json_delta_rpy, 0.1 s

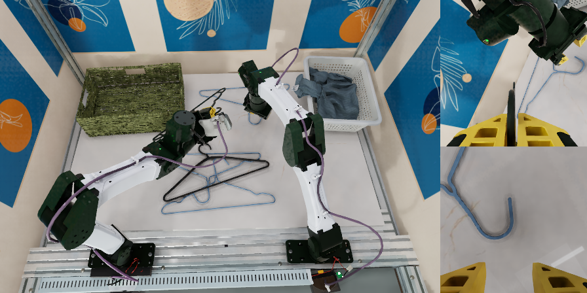R 487 -152 86, 21 -13 -97, -54 -84 0, 33. L 369 15 250, 82 -51 -27, -51 -41 -76, 4. Camera -167 -5 971, 50 0 -87, -2 -100 -1

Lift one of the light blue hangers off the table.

{"right": {"position": {"x": 3.5, "y": -1.6, "z": -3.6}, "rotation": {"roll": 0.3, "pitch": -0.4, "yaw": -1.2}, "grip": 0.34}, "left": {"position": {"x": 4.6, "y": 6.9, "z": 11.3}, "rotation": {"roll": -1.8, "pitch": 1.8, "yaw": -0.4}, "grip": 0.00}}
